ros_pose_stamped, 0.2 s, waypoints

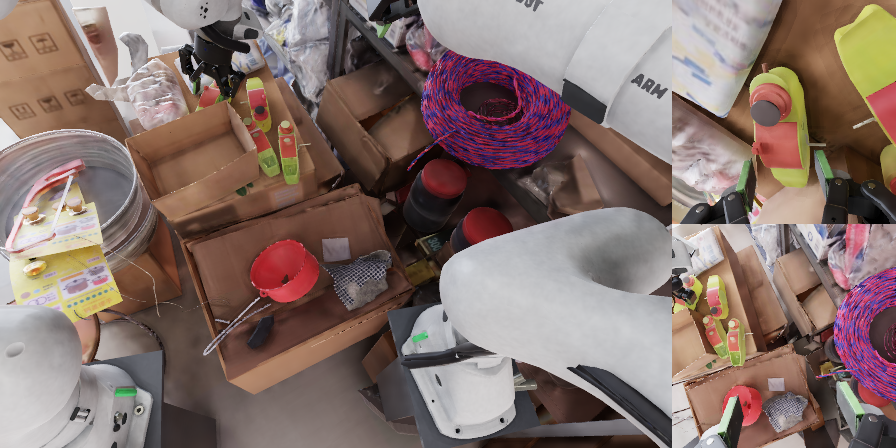R 349 -229 400, 47 2 -88, 1 -100 -2, 88. L 619 89 66, 1 25 -97, -50 -84 -22, 59. Camera -106 -7 718, 47 -17 -87, -19 -98 9
right_pose: {position: {x: 0.3490, y: -0.2291, z: 0.3998}, orientation: {x: -0.970, y: -0.004, z: -0.242, w: 0.010}}
right_gripper: {position: 0.0876}
left_pose: {position: {x: 0.6194, y: 0.0886, z: 0.0662}, orientation: {x: -0.958, y: 0.258, z: 0.026, w: 0.124}}
left_gripper: {position: 0.0592}

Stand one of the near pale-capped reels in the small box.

right_pose: {position: {x: 0.3506, y: -0.2262, z: 0.3958}, orientation: {x: -0.972, y: -0.003, z: -0.236, w: 0.010}}
left_pose: {position: {x: 0.6120, y: 0.0948, z: 0.1269}, orientation: {x: -0.958, y: 0.259, z: 0.031, w: 0.124}}
left_gripper: {position: 0.0589}
